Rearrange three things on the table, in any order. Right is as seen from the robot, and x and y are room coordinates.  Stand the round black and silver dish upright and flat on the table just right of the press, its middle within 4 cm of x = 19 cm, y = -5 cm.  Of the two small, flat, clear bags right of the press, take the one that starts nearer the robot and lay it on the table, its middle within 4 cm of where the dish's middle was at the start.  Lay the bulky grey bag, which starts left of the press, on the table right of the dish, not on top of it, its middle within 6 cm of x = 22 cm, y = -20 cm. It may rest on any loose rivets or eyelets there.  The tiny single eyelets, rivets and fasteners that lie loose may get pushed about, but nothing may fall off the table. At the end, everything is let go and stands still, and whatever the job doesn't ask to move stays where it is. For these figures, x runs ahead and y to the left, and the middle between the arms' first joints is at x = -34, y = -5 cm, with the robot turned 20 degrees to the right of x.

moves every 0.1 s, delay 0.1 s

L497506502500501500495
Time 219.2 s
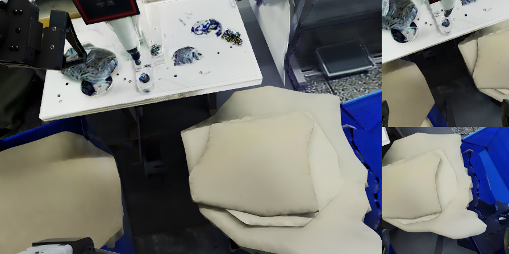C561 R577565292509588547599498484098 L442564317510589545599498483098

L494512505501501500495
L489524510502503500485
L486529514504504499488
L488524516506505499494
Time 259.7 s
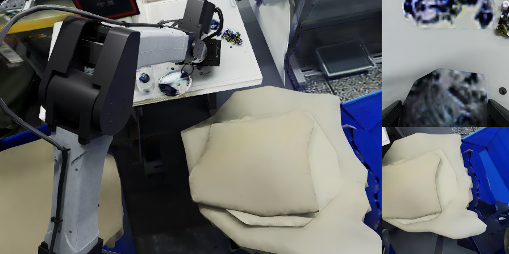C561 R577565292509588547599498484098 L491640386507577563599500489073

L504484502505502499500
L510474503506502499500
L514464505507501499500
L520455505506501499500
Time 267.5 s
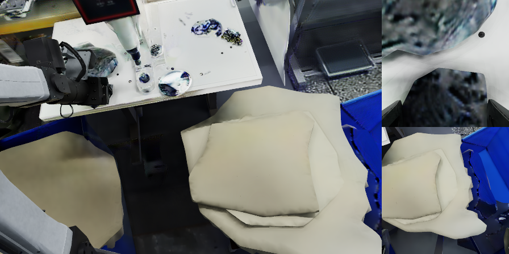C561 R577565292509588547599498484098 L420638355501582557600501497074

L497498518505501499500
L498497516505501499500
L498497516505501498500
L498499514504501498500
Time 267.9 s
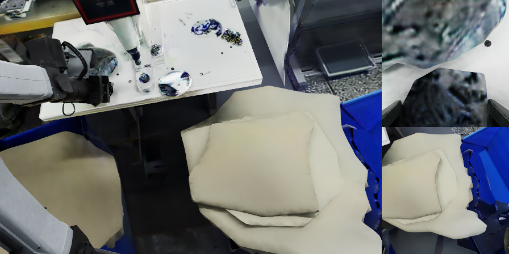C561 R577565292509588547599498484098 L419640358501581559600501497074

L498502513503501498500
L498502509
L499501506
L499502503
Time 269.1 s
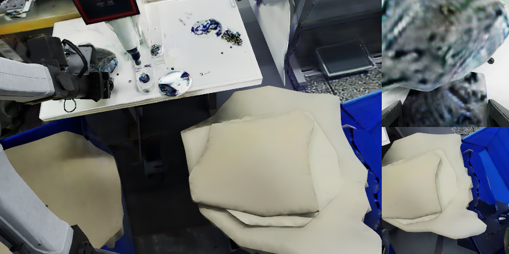C561 R577565292509588547599498484098 L419640362502579562600500496074

L500501498
L500502498
L500501498
L500502498
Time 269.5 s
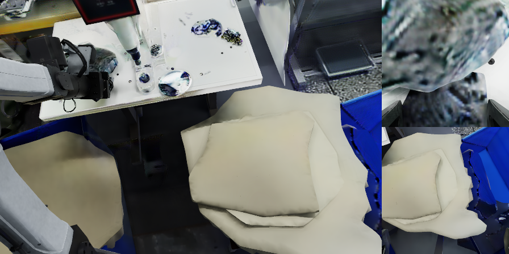C561 R577565292509588547599498484098 L419640362503579562600500496074

L500502498
L500502498
L500502498
L500502498
L500502498
L500502498
L500501498
L500501498
L500502498
L500501498
L500501498
L500501498499499500514
L500501498499499500513
L500501498499499500508
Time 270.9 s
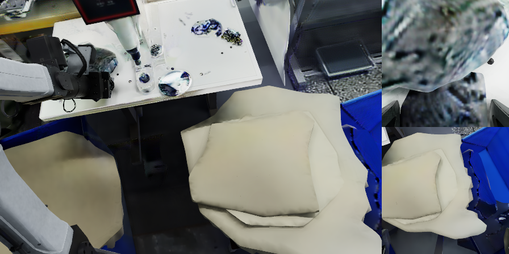C561 R577565292509588547599498484098 L419640362503579562600499495082

L499502498
L499501498
L500502498
L500498498
L500494497
L501484497
L501473497499498499500
L502459504498495496479
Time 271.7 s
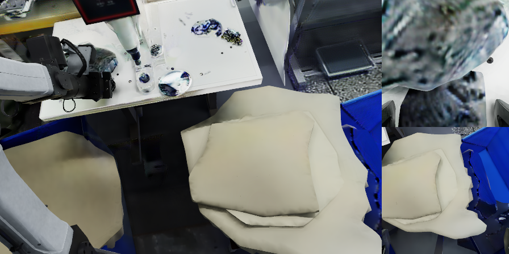C561 R577565292509588547599498484098 L419640361503580560600499496086

L502447514499493493479
L504438532501490490464
L507435542502487488475
L513449546500486485470
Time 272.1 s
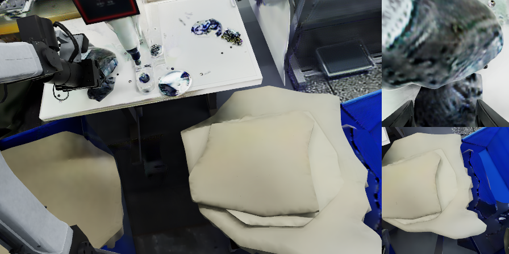C561 R577565292509588547599498484098 L418631364504584554599492506048

L521471544497486483483
L521492528495490486491
L523500526494490486486
L524495532496489485486
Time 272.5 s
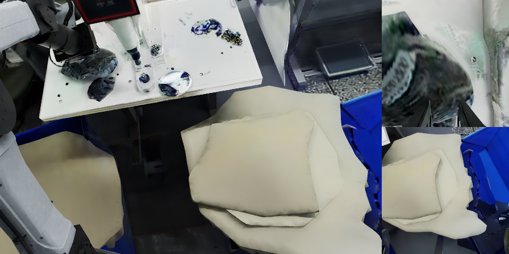C561 R577565292509588547599498484098 L421623376507586551596480520022

L521487538500490488493
L523490539501491488494
L524497537500491487494
L521509533501493489493
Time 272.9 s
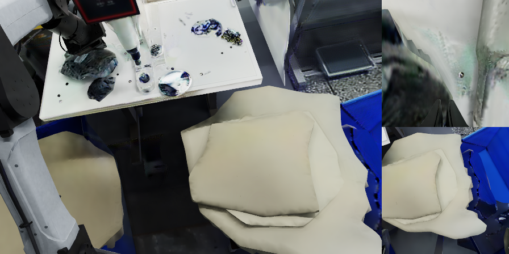C561 R577565292509588547599498484098 L425625385511588546590472533004

L518516526502496492500
L515513517503498494500
L512506518506500497500
L510499520509501498500
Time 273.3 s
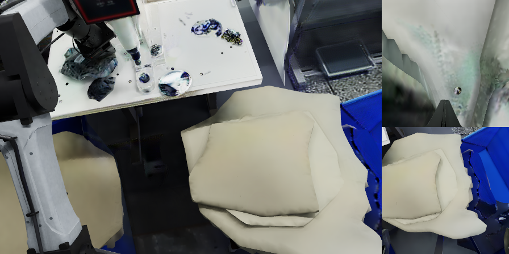C561 R577565292509588547599498484098 L428635388514590540585468542000

L509496522511502499500
L509498520510503499500
L509502518509503499500
L509502516508503499500
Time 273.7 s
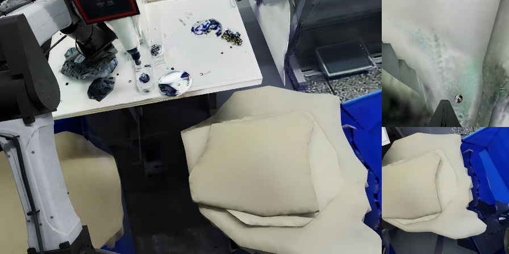C561 R577565292509588547599498484098 L428637390514590542584467542000

L510501515508503499500
L509501514507503499500
L509502514507503499500
L509502513507503499500
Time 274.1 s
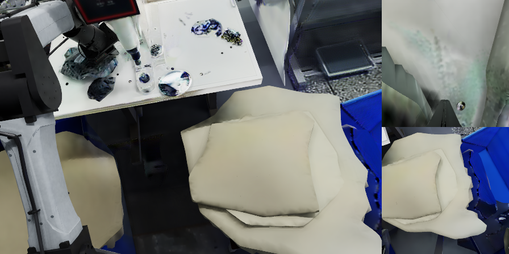C561 R577565292509588547599498484098 L428640391514589543584466542000

L509500512506503499500
L508498510506503500500
L508497510505503500500
L508496510505503500500
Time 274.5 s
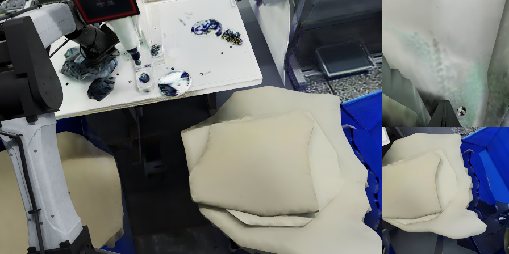C561 R577565292509588547599498484098 L428641391514589544584466541000

L508496510505502500500
L507496510505502500500
L506496508505502500500
L504497506503502499500
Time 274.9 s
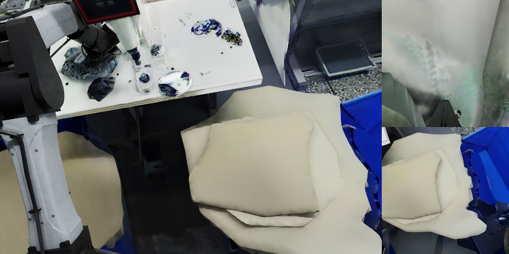C561 R577565292509588547599498484098 L430641393515588546585465540000

L501497503
L499497502
L498497502
L498497502
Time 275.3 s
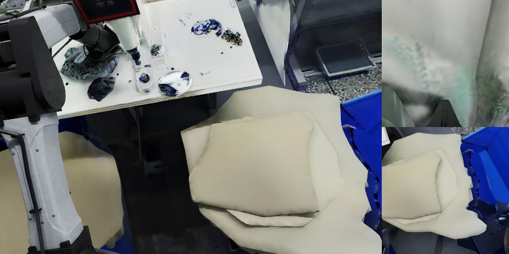C561 R577565292509588547599498484098 L431641393516587547585464538000

L498497502
L498497502
L499497502
L499497501
L500497501
L500498500
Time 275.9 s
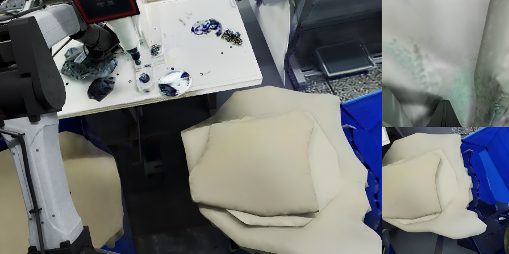C561 R577565292509588547599498484098 L431641394516587547585463538000

L500498500
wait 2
L496499498
L493499497
L485499495
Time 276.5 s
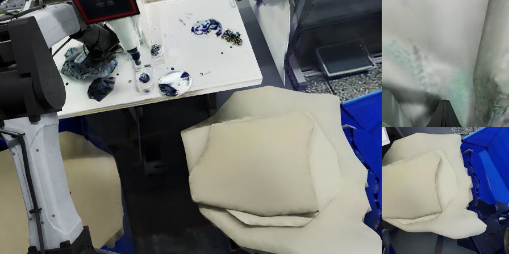C561 R577565292509588547599498484098 L431640394516586548585463537000

L477499492
L470500489
L467500487
L464500485
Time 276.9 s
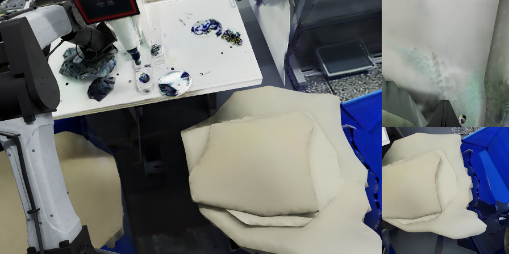C561 R577565292509588547599498484098 L426640393518586548585462536000

L460500484
L460500482499498503500
L463500482498498503500
L470500483498498502500
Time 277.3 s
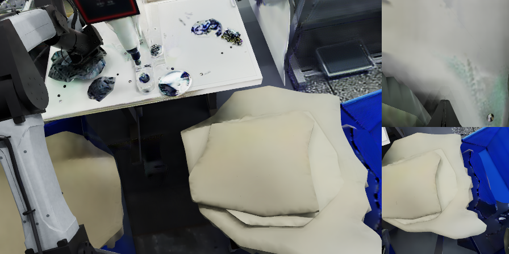C561 R577565292509588547599498484098 L417640391519585549585461535000

L474498485498498502500
L477498485497498502500
L479498485497498502500
L479499485497498502500
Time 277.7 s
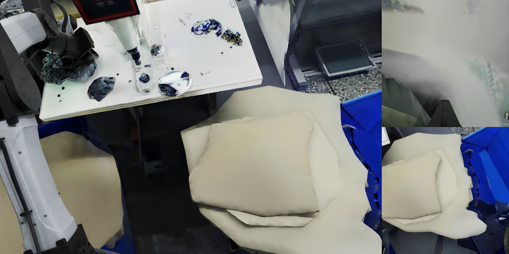C561 R577565292509588547599498484098 L412641390519585550585460534000

L479498486497497502500
L481498487497497502500
L481498487497497502500
L481498487497497502500
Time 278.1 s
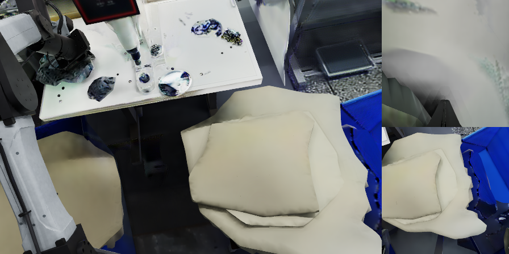C561 R577565292509588547599498484098 L409641389519585550585461534000

L482498488497497502500
L483498489497496502500
L485498490497496502500
L486498490497496502500
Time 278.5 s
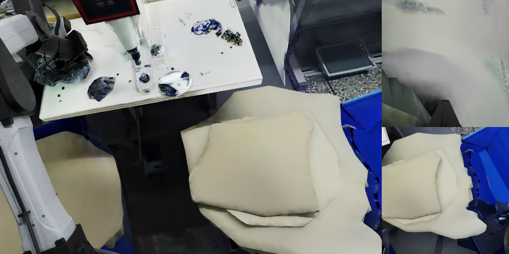C561 R577565292509588547599498484098 L408641388520585549586461534000

L487498490497497502500
L487497491497497502500
L488498491497497502500
L489498492498497502500
L493498495498498502500
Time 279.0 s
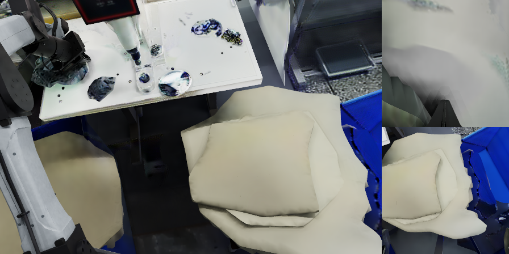C561 R577565292509588547599498484098 L406641387519585548585461535000

L497498497
L502497500
L503498501
L504497502
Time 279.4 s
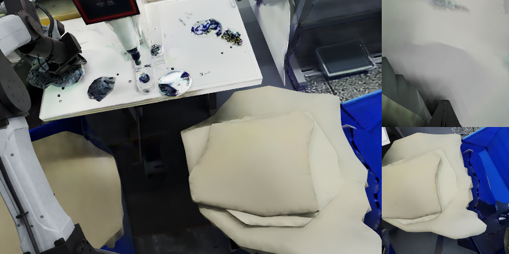C561 R577565292509588547599498484098 L403641385517587547585463538000

L504498502
L504498502
L504498502
L504498502
L504498502
L503498502
L502498502
L502498502
L501499502
L501499502
L500499502
L500499502
hold
L503497503
L507495504
L512486505502499499500
L516477506503498497500
L512461504506494492500
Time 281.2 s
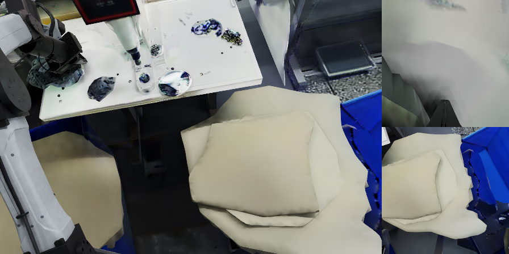C561 R577565292509588547599498484098 L404639385516587547585463538000

L505451501509491487500
L493450496511489481500
L484452495513488478500
L471465492513487476514
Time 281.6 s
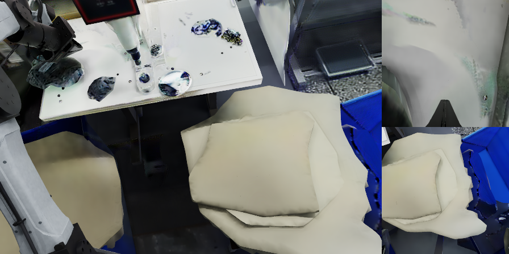C561 R577565292509588547599498484098 L406625385520581556579453540000

L466477490513488476506
L477487494510492480500
L479492496511494482500
L476491496512494482500
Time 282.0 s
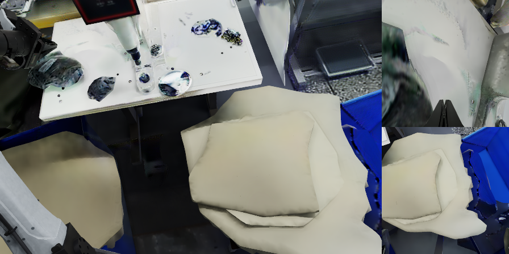C561 R577565292509588547599498484098 L393619380524570567562436545002

L479492496512495483500
L471491494513494483505
L466490493514493483505
L470491494513494484505
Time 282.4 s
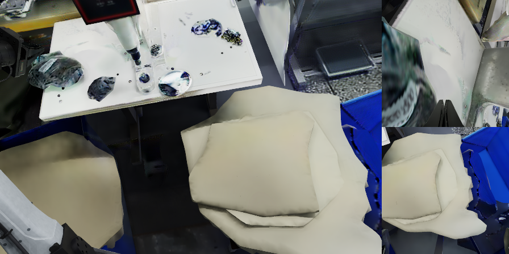C561 R577565292509588547599498484098 L384619377527560575548424544003

L470494493513494483500
L469497493513495482500
L473501494512496483500
L469506492511495482500
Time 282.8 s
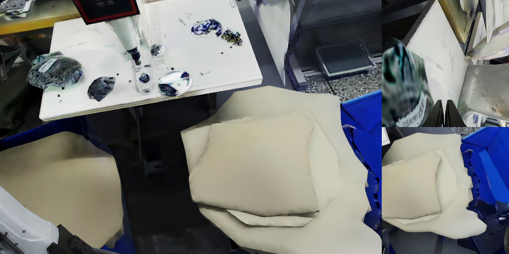C561 R577565292509588547599498484098 L372614373526547584534414538005

L468514490511495480500
L473519492509496481500
L473525491510495479513
L474528492511494478513
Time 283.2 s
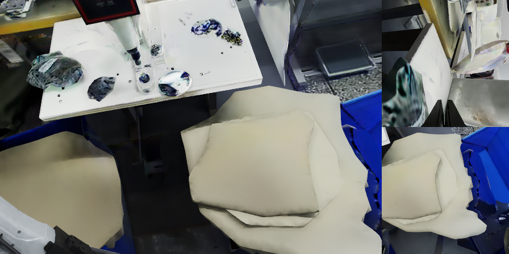C561 R577565292509588547599498484098 L361614370523534591519407530008

L481539494512494478531
L487547496512494480524
L495542498510496484513
L500535500509497488525
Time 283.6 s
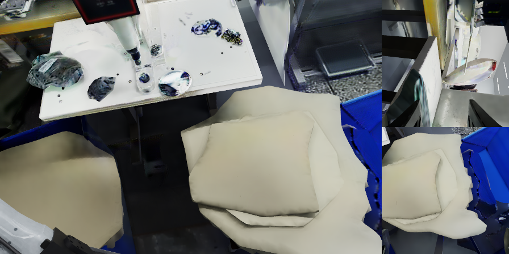C561 R577565292509588547599498484098 L354624367518521596498403522041

L501526501509498491525
L502523501509498493513
L503527500507499493500
L504530499504499493500
